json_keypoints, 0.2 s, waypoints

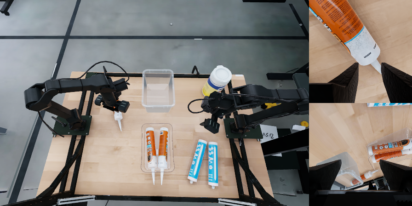R -4 -217 219, -1 41 -91, -92 36 17, 79. L 68 243 95, -20 -8 -98, -30 -95 14, 26. Camera -243 14 920, 40 1 -92, 2 -100 0
{"right": {"points": [-3.4, -266.4, 328.3, 40.9, -234.9, 210.5, -49.9, -199.8, 227.1]}, "left": {"points": [91.9, 252.1, 212.5, 61.0, 221.3, 98.4, 74.5, 264.5, 92.3]}}

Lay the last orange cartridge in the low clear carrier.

{"right": {"points": [-3.4, -266.2, 328.4, 41.3, -235.0, 210.5, -50.3, -199.5, 227.2]}, "left": {"points": [104.6, 256.7, 211.3, 84.3, 210.4, 95.5, 92.4, 289.1, 89.8]}}
